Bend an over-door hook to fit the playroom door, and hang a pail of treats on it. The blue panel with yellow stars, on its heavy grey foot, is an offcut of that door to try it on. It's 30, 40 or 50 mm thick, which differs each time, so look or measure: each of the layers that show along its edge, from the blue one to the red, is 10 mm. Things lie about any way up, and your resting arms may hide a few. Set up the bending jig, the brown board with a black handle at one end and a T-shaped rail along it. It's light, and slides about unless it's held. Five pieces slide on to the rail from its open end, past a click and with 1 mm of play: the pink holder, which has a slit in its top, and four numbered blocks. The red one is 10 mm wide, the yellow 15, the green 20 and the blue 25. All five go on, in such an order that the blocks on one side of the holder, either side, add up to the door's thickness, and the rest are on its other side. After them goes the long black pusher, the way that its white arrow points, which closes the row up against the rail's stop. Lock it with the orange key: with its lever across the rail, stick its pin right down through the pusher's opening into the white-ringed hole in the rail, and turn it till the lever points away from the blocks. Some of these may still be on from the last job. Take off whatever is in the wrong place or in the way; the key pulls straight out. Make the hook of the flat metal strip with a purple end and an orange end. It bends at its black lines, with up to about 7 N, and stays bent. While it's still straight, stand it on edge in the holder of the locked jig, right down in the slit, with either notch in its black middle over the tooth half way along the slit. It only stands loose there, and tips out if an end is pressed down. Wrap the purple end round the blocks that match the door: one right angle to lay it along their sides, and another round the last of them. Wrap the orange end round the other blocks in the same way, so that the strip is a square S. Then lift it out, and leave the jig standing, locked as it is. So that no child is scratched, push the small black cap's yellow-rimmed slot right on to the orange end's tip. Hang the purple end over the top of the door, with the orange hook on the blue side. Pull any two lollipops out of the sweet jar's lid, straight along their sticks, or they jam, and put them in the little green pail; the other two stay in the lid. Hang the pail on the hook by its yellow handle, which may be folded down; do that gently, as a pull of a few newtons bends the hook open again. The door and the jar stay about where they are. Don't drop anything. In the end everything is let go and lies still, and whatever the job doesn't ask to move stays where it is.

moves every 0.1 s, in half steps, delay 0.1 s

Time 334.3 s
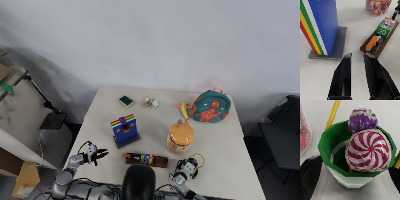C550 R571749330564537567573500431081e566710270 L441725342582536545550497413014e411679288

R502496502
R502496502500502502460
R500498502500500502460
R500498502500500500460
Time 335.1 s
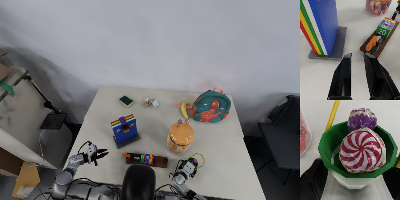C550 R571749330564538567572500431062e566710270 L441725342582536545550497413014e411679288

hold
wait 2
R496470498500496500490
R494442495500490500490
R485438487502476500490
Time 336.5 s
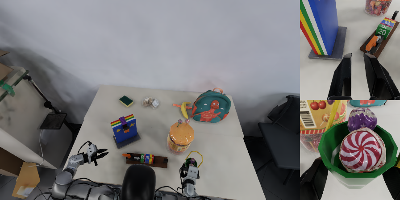C550 R562729324520536591598500479062e571679269 L441725342582536545550497413014e411679288

R426474500500456504490
R442486501500470504490
R442490505498474502490
R435490509498474500490
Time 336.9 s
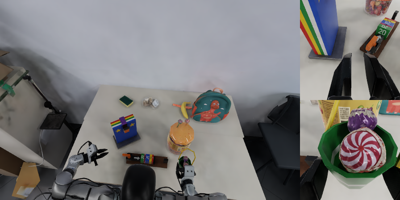C550 R551725325499535594600502500062e569673272 L441725342582536545550497413014e411679288

R425488514498470500490
R423488514498468500490
R423490514498468500490
R427490514496470500490
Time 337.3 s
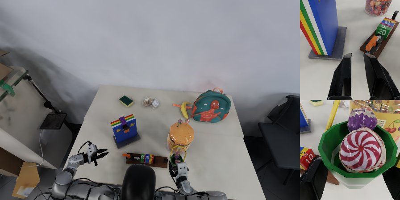C550 R539722329483534592598501518062e569673273 L441725342582536545550497413014e411679288

R425492516496472500490
R423494518496472500490
R421496521496470500490
R422500523496470498490
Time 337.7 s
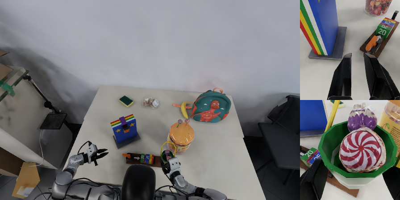C550 R526719333466533588594502535062e570678272 L441725342582536545550497413014e411679288

R424506522494472497490e506604520
R423512520492472497490e495600541
R449518512492480495490
R451518518494480495490
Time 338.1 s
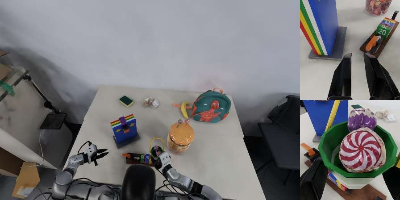C550 R511716338451532581586502551062e571694276 L441725342582536545550497413014e411679288

R444518521492480497490
R426510528494474499490
R449518518492482497490
R451518520494482497490
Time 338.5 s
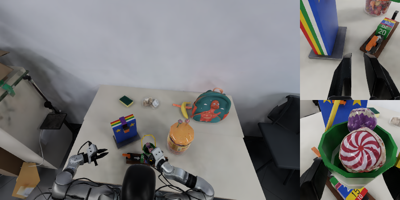C550 R500717342440532573578501563062e567701287 L441725342582536545550497413014e411679288

R442512525496480498490
R428504530498474500490
R448508524498482498490
R458508522498486498490
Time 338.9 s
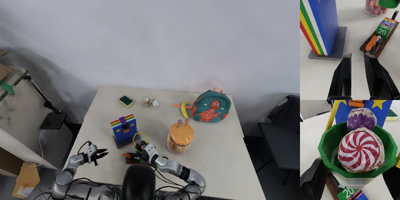C550 R489718346431534564568502573062e561705296 L441725342582536545550497413014e411679288

R459502519498486498490
R459496519500486500490
R469498517500490500490
R473498514500492500490
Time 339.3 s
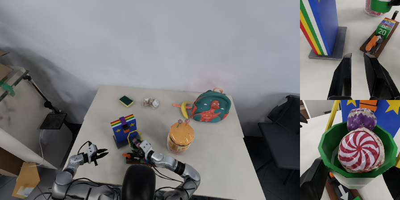C550 R482718348426535557562502579062e556705302 L441725342582536545550497413014e411679288

R477496512502492500490
R479494512502494502490
R481494510502494502490
R481490510502494502490
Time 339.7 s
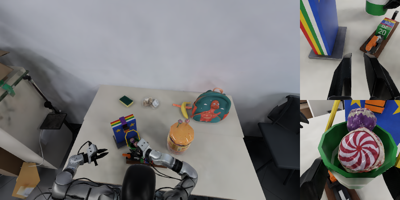C550 R479719350424536554558502581062e553705305 L441725342582536545550497413014e411679288

R481490510502494502490
R485490509
R489492507
R492490505
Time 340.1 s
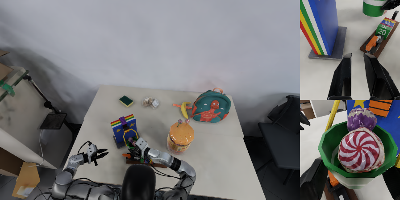C550 R477719351423536552556502583062e551705306 L441725342582536545550497413014e411679288

R494490502
R494490502
R494488502
R494488502
R496490502
R498494502
